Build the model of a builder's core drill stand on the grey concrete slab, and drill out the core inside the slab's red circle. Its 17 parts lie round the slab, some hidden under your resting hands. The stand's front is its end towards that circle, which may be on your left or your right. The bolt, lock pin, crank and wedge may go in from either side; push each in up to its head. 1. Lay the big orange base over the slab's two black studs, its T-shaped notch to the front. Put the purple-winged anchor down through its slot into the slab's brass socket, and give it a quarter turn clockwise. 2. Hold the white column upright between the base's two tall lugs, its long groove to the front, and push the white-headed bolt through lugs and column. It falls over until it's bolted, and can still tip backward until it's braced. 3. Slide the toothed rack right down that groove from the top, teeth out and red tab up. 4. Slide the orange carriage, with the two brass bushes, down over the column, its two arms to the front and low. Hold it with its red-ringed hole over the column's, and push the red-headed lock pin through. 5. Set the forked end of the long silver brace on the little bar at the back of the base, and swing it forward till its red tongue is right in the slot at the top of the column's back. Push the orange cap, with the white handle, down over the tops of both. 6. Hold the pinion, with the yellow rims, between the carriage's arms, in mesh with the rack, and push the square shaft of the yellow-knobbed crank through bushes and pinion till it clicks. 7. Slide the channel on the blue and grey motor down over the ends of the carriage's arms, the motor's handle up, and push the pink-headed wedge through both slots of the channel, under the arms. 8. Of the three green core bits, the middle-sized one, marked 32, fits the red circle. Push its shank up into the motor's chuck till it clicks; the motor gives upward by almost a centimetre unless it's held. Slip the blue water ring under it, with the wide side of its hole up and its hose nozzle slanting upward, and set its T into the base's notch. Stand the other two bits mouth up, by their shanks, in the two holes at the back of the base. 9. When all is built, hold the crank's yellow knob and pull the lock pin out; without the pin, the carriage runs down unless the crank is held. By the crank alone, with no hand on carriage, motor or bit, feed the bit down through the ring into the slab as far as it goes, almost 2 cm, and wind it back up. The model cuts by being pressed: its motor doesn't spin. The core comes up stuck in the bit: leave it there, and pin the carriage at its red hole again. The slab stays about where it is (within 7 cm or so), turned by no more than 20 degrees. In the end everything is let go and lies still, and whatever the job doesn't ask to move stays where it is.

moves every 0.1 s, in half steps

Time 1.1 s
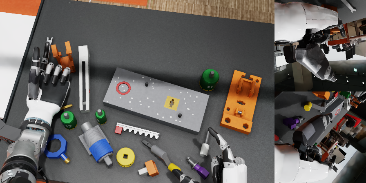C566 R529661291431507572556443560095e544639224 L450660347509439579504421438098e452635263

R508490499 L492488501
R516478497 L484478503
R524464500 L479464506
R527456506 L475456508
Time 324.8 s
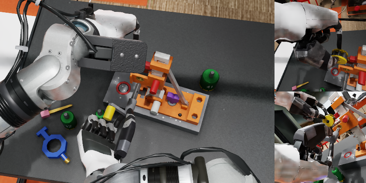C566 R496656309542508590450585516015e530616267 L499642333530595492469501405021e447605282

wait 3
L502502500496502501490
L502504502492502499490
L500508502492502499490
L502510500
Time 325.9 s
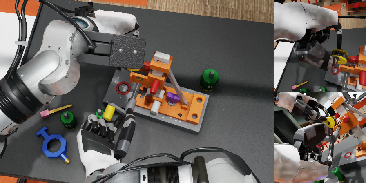C566 R496655309542508591450585516015e530616267 L499643333530595488469498405021e448606282

L504514497
L502516498
L501512496
L501508496
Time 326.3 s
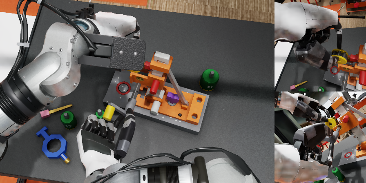C566 R496655309542508591450585516015e530616267 L499645333530595488469498405021e448606282

L501506496
L502506498
L502506498
L500504498
L500504498
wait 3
L504510497498500500490
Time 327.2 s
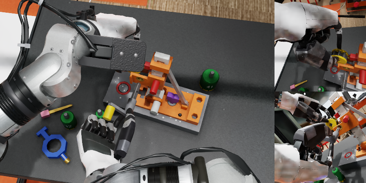C566 R496655309542508591450585516015e530616267 L500645333530595488468498405021e448607282

L506522497496498501490
L504518499
L506518499
L508518497
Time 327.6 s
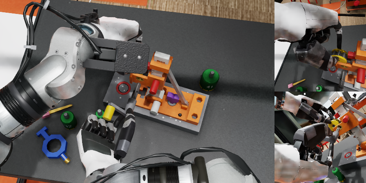C566 R496655309542508591450585516015e530616267 L501648333531594487469497405021e449608282

L507516495
L507512495
L509510494
L513510494
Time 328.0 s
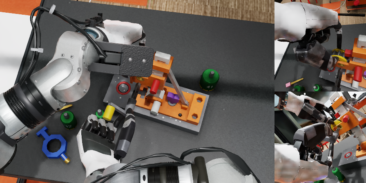C566 R496655309542508591450585516015e530616267 L502649332531594487469497405021e450609281

L513506494
L509506494497502496490
L503504495496502490490
L503502495496502487490
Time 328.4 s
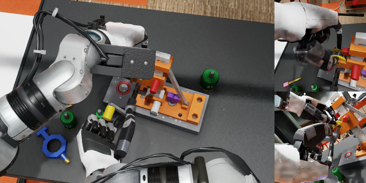C566 R496655309542508591450585516015e530616267 L503651332533594487469497405021e451610281

L502500498494500487490
L504500497494502487490
L502500498494502487490
L502500498496502488490
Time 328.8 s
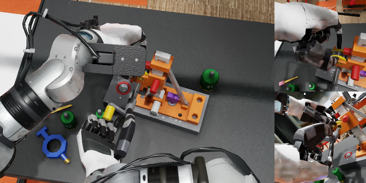C566 R496655309542508591450585516015e530616267 L503651332539591484468497405021e449611281

L501500496497500494490
L503500495
L501498496
L502498498
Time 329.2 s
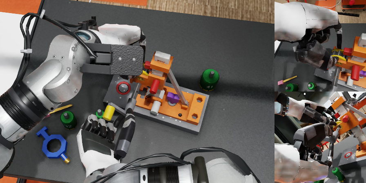C566 R496655309542508591450585516015e530616267 L503651332540590484469497405021e449611280

L504498497
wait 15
L502500500499504504490
L504498499500506510490
L502502500500504510490
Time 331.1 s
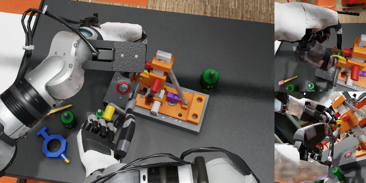C566 R496655309542508591450585516015e530616267 L504650332538591483468496405021e450610281

L500502500501504508490
hold
hold
hold
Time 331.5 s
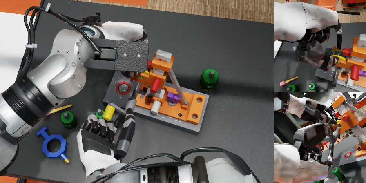C566 R496655309542508591450585516015e530616267 L504650332537591483468495405021e451609281

hold
hold
hold
hold
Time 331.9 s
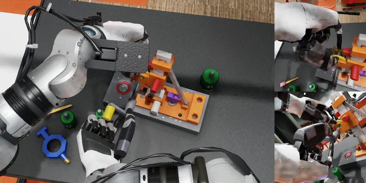C566 R496655309542508591450585516015e530616267 L504650332536592483467495406021e451609281

hold
L500502498502498498490
L499504496
L499502496505498495490
L500502498505498493490
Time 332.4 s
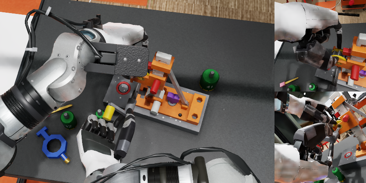C566 R496655309542508591450585516015e530616267 L504650332537592485467498406021e449610281

L500502498505498493490
L500500498505498493490
L500500498503498493490
hold
